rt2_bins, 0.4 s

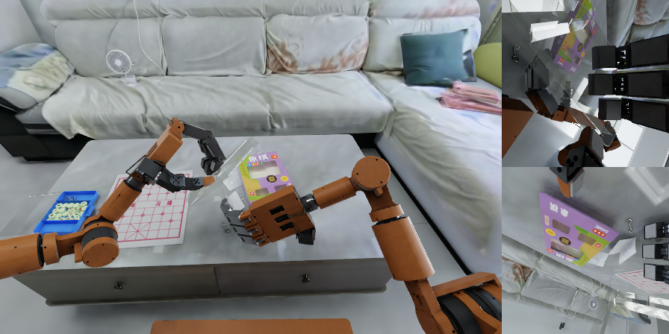R 560 -78 75, 88 -25 -40, -36 -90 -25, 114, tips -129 -30 147, -227 -163 110, -204 -195 108, -176 -221 95. L 509 89 273, -24 -67 -71, 95 -30 -4, 15, tips -135 66 122, -121 93 117, -85 107 115, -64 133 105. Base. Camera 88 1 680, 74 0 -67, -1 -100 0

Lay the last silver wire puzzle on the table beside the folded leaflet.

0 128 127 125 134 130 128 0 128 128 128 128 128 128 128 128 128 128 128 128 128 128 128 128 128 128 226 128 128 128 128 128 128 128 128 128 128 128 128 128 128 128
